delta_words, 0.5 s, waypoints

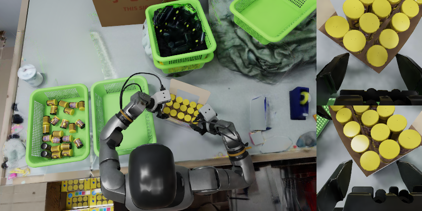R 159 919 284, -48 77 43, 77 13 62, 70. L 20 921 338, 61 79 5, 23 -12 -96, 70. Camera 1009, -1 93 36, 100 1 0

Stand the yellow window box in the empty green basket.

R left 14 up 36 away 4 tipaway 2 ccw 5 tipleft 3 L right 12 up 34 near 8 tipnear 1 cw 4 tipright 2 close 1
